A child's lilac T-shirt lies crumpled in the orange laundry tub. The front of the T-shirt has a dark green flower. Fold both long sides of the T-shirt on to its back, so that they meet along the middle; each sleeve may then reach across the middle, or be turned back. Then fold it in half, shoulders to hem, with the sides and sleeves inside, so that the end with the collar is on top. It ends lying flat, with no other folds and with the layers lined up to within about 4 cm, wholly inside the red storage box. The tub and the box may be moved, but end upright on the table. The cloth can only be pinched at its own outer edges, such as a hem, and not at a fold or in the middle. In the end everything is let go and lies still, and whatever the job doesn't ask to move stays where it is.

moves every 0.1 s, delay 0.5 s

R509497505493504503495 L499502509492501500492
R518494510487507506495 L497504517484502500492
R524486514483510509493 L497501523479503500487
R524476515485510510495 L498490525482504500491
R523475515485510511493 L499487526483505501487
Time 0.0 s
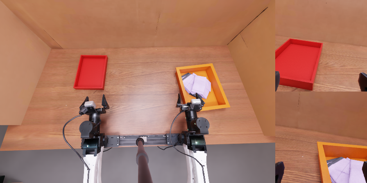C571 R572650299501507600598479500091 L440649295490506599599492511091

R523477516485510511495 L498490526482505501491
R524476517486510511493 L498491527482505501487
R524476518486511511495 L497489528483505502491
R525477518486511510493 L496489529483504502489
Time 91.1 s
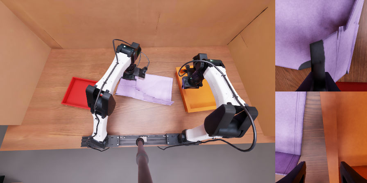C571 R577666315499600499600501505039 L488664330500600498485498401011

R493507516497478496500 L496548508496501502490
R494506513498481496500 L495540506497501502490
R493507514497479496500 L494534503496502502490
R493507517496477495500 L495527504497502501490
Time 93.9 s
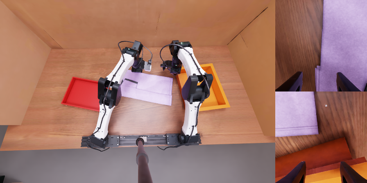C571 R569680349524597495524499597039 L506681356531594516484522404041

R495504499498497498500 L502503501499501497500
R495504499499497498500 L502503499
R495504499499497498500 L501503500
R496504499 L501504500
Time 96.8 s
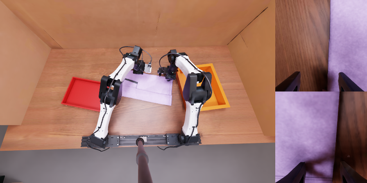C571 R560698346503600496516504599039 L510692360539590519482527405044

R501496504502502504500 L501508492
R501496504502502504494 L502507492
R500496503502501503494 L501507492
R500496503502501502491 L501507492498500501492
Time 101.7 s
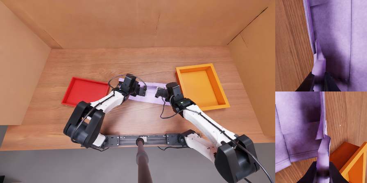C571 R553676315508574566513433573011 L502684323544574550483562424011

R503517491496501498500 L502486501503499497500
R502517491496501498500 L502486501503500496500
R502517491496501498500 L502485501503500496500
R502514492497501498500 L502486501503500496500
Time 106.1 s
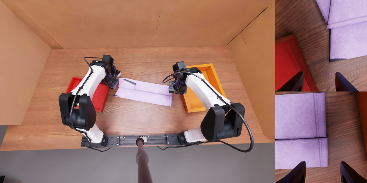C571 R561676310503600500598497482039 L456677320500600501589500455037

R499497503 L498501501
R500499501
hold
hold
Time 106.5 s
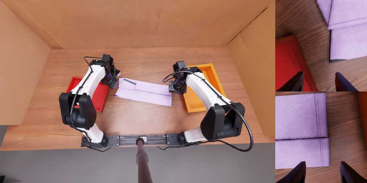C571 R560675311502600500598498480039 L455677321501600500590499456037

hold
hold
R502515498500497500500 L507512493500499500500
R504529496500495500500 L513522487500498500500
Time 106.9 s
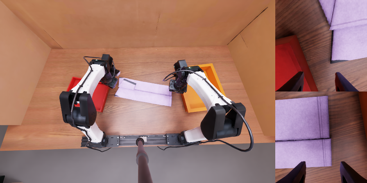C571 R560675312499600500598501479039 L455678321501600499590499456037

R505532491498495499500 L514524482499497501500
R505533485495495499500 L515520481498497501500
R504529488497495499500 L516516484
R504529489497497499500 L511517488
R503527489497498499500 L507516490
R502523490497499499500 L504514493
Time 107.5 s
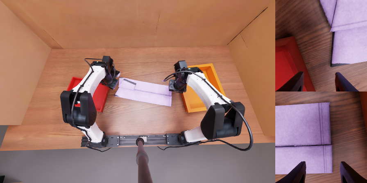C571 R560678313499600503598502481039 L455682320501600499591499458037

R502518490497499499500 L504513493
R502516490497499499500 L503513492
R502516491 L503514492
R502516490 L503515491
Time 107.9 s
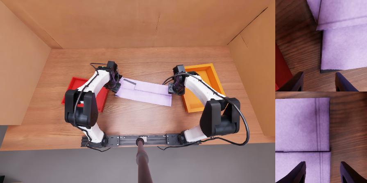C571 R561686312499600502599501484039 L459688317501600498591499460037

R502515490 L503515492
R502514490 L503514492
R502514490 L503513491
R502511490 L503511491
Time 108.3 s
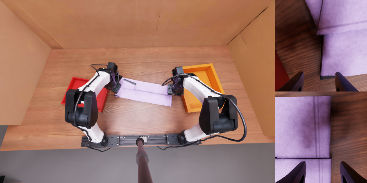C571 R561690312499600501599501485039 L459691317501600500592499460037

R502509490 L503509491
R502507491 L503507492
R502507491 L503506492
R502507491 L503506492
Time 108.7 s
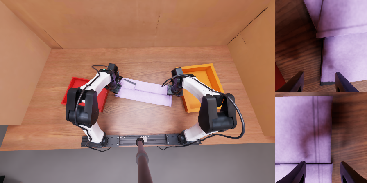C571 R561693312499600501599501485039 L459693317501600500592499460037

R502507491 L503506492
R502506493 L503505494
R501504495 L502503497
R501502497
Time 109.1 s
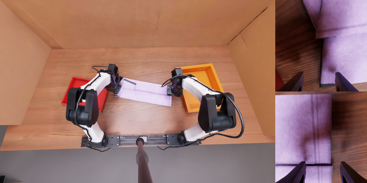C571 R561694312499600501599501485039 L459694317501600500592499460037

hold
R500500500500500500494 L499500500500500500494
R500500501500500500494 L500500500500500500494
hold
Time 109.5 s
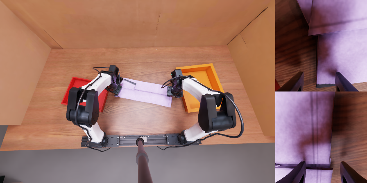C571 R561695310499600499599501485039 L460695315501600498592499460037

hold
hold
hold
R500499501501500500494 L500500500500500500495
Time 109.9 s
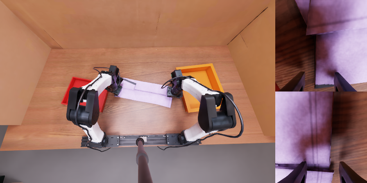C571 R562696309499600499599500486035 L460696315501600498592499460033

R500499501501500500494 L500500500500500500495
hold
hold
hold
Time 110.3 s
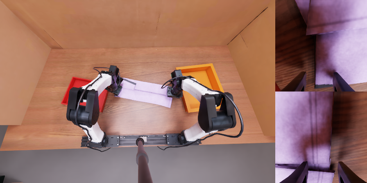C571 R562696309499600499599500486034 L460696315501600498592499460031

hold
R500499500500500500486 L500500500500500500489
R500499500500500500486 L500500500500500500489
R500499500500500500493 L500500500500500500494
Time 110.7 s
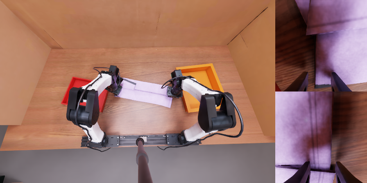C571 R562696309499600499599500486028 L460696315501600498592499460027

hold
hold
hold
R500499500500500500485 L500500500500500500485
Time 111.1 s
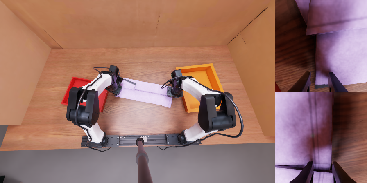C571 R562696309499600499599500486018 L460696315501600498592499460019

R500499500500500500485 L500500500500500500485
R500499500500500500489 L500500500500500500490
R500499500500500500489 L500500500500500500490
R500499500500500500489 L500500500500500500490
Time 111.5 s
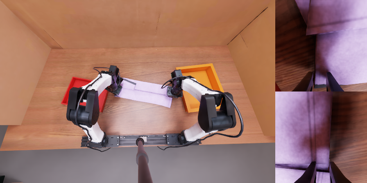C571 R562696309499600499599500486015 L460696315501600498592499460016

hold
hold
hold
hold
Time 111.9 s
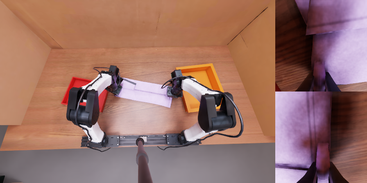C571 R562696309499600499599500486011 L460696315501600498592499460011

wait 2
R499486502501501500490 L498477501501501507490
R498473502 L496453501502502514490
R495461506502502501490 L493432508505503519490
R491455513505503501490 L489419519512503520490
R484455512505503501490 L481417520514501520490
R478455510505503500490 L474419517512501520490
R469455509505502500490 L466423514511500520490
R463455509505502501490 L461425514511500519490
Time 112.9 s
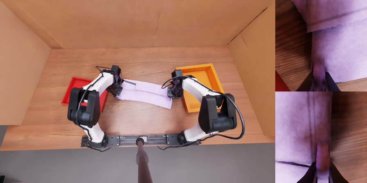C571 R562692307500600495599499485011 L460691311492599491590503457011

R461464509505503501490 L458435512511500516490
R460472508504504501490 L456444510510500513490
R462479505503504501490 L454452506508500511490
R460486504502504501490 L452457504506500509490
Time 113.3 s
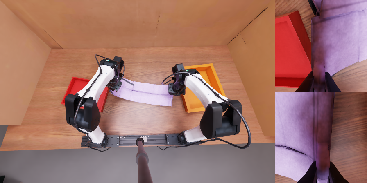C571 R558679308500600496599499484011 L456669314473596495586522454011

R458493503500504500490 L451460503506501507490
R455497502499504500490 L448462502505501506490
R468500502499504500490 L462468500505502504490
R468500502499504500490 L462469500504503504490
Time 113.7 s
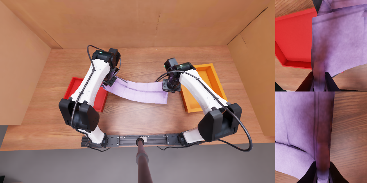C571 R547667310500600499599500485011 L446654316460592499582535455011

R464499502499503499490 L460468499504503504490
R455499502 L451466498504502504490
R466501501 L462470497504502504490
R467501501500503500490 L462470498504502505490
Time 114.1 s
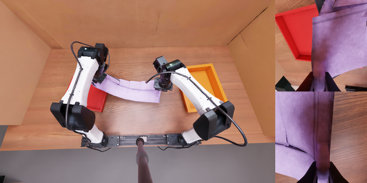C571 R534663310499600500599501484011 L433648318456590500581540457011

R463500501500503500490 L459470499504502505490
R454501501500503501490 L451468499504501505490
R465503499 L461474499503502505490
R465504499500503502490 L462479499502502505490
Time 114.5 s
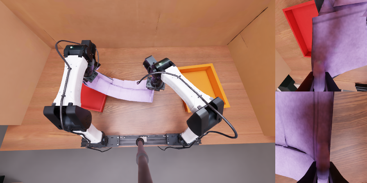C571 R523662310499600500599501484011 L422644317455590499581540457011

R462503499500503504490 L459483500502503505490
R453504499500502505490 L450483500502502505490
R464505497499502503490 L462486498500502505490
R464507497499502505490 L463489498500502505490
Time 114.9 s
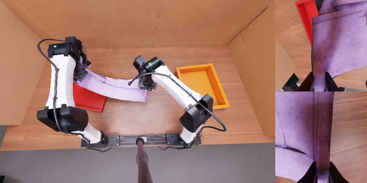C571 R512661310498600500599502484011 L411639317454589501581542458011

R460507498500502507490 L459490499501502505490
R452507498501502509490 L450490498501501506490
R462507497500502507490 L462490496500502505490
R462508496499502507490 L463490497500503505490
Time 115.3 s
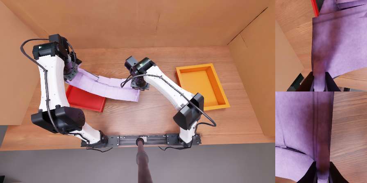C571 R501661310493600502598507483011 L399637317452588503579544458011

R458507498500502508490 L459490498501503505490
R450508498501501510490 L451491497501501505490
R462508495500501507490 L463492496501501504490
R462509494499501507490 L464491497501502504490
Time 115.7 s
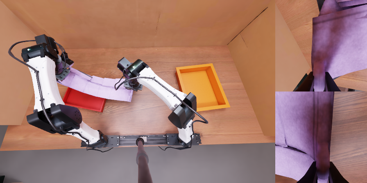C571 R490662310486599503598514483011 L388637317450586503578547458011

R458508496500501508490 L461490498502503504490
R450508497500501510490 L453491497502502504490
R462509494499501507490 L464492496501502503490
R462510494499501507490 L465491497501502504490
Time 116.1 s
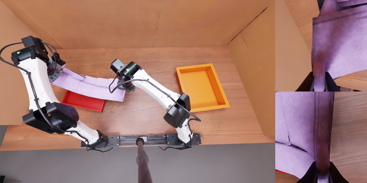C571 R478662310477597505596523483011 L376637317447585504576550458011

R458509496500501509490 L462490499502502504490
R451510496500501510490 L454490498502502505490
R464511492499501506490 L464491496501501504490
R464516492498501506490 L470493495501501503490
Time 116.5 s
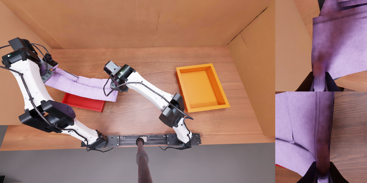C571 R466663310468595507593532483011 L364638317445583505574552458011

R461518495499501507490 L472493497501501504490
R457522495500501508490 L469494496501500504490
R460532492499500506490 L475498493499498502490
R463537491498500505490 L484501491498497501490
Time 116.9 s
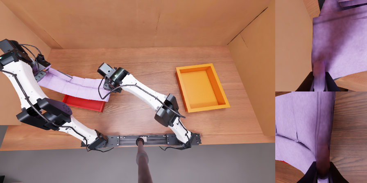C571 R455664310459591509589542484011 L353638317442582506573554458011

R469535492498500504490 L491499491499497500490
R477536493 L500499490498495499490
R482534493498500500490 L505500489497494498490
R485534493 L506500491498493498490
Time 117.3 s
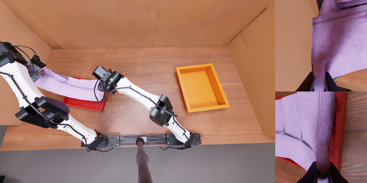C571 R444668311452587511585550484011 L346640317441581505572555458011

R488529492 L502495493500493500490
R489524493499500498490 L504493496500494500490
R490518494 L507493497500495500490
R491518494 L508494499500495500490
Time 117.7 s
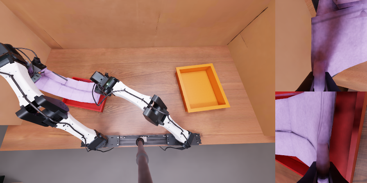C571 R436677310448584512583554484011 L346644315444583501575550457011

R493519493499500498490 L507494499501496500490
R494521493498500497490 L505494498501496501490
R495521493498500497490 L502493498501496501490
R494519493 L504494497500497500490
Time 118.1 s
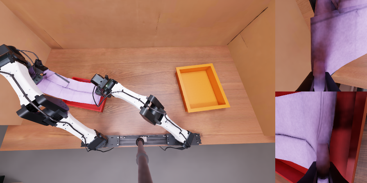C571 R434684310449586510584552483011 L348646312449586495579545459011

R494517493 L505494497500497500490
R494517494499500498490 L504494499500497501490
R494517493499500498515 L502493500501498501490
R495517493499500498515 L499493500501498502490
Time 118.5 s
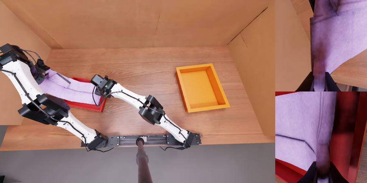C571 R434686310450586510584551483011 L351646312451587492581543461011

R495514493500500498512 L498492499501498502490
R495512493 L498492499501498502490
R495512493 L497492500501499503490
R495512493 L497492500501499503490
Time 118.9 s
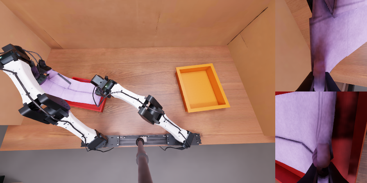C571 R433688310450586510584551483012 L354647311453588490583540462011

R496511495 L498493499
R497506498 L498494500
R499503501 L499495500
R500502502 L500496500
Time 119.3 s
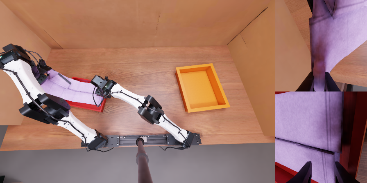C571 R433689310451586509585550483025 L354647311453588490584540462011

L500498500
hold
hold
R500489501500500502500
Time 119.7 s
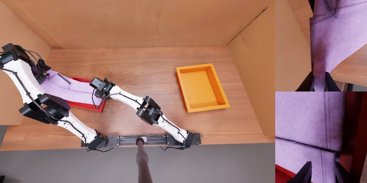C571 R432691308452587509585549483025 L353646311452587490583541463011

R499477501500500505500
R498465501501500507500
R497454500501499509500
R497449499501499509500 L515496496500499501490
R496447500502499510500 L529493492500498501490
R497454499501499508500 L533490491501497502490
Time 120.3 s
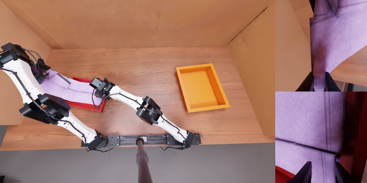C571 R432692308451587509585549483025 L353645311451587490583542463011

R513460497500499502505 L533483491503496504490
R529463495498498496505 L532483488503495505490
R537458494499497494500 L533487487502495504490
R540454499501497495505 L534489488502495504490
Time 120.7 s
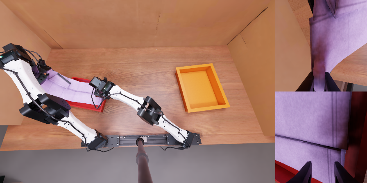C571 R431687309449585511584552483025 L355647311452587488583541463011

R543456501501497494505 L534491487502494504490
R544462502501498492500 L534492486502493503490
R545465502502498492505 L535496485502493502490
R545467501502497491505 L535499486503492502490
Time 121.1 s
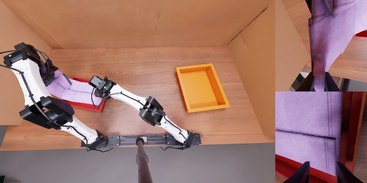C571 R436683306453588508586547482030 L367643309450586487583543464011

R546466501502497491500 L535501486502492502490
R545465502503497492506 L534504486503492502490
R546465502503497492506 L534506487503491502490
R547467501502497491500 L533506486503491501490
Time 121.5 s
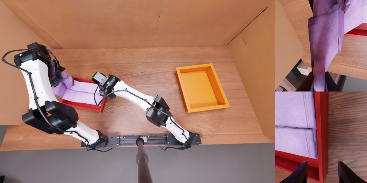C571 R449676305464593505591537482035 L379641307448584486583545467011

R547469502502497492500 L532509487504491501490
R548471502502497492500 L532513487504491502490
R548472501502497493500 L531514487504492502490
R549474500502497495507 L531517488504492502490
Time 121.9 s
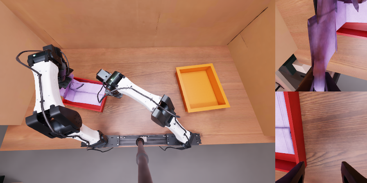C571 R462671304477597503596523483043 L391642304448584485584547472011

R550477500502496496507 L529518487505492503490
R551479499502496497500 L528519488505492503490
R551481499502495498500 L526520490506493504490
R551483498501494499500 L524520491506493506490
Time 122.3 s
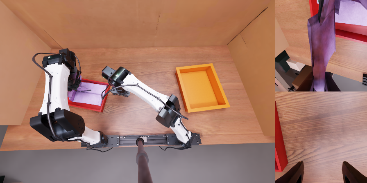C571 R476666304489599501598511485044 L402646302448584483585548478011

R550485499501494500500 L523520490505494507490
R549486499502494501500 L520520491505495509490
R549487498502493501500 L518520492506495512490
R548487497501493501500 L516519493506496513490
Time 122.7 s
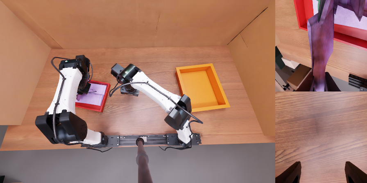C571 R490662303496600501599504486050 L413652299447583483585550483011

R548488497501493501505 L512520493505496514490
R548490497501493501505 L509522494504496514490
R548490496501493501500 L508525494503496515490
R547490496501493501500 L506526495502497515490
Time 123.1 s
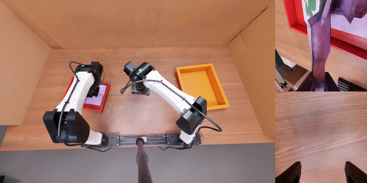C571 R506661304498600500599502489050 L421659297442580484581557487011

R547491496501492501500 L504525495503497514490
R547492495501492501500 L502524496503498514490
R533493494501493501500 L500516495502498510490
R529493493501493501500 L499516496502499509490
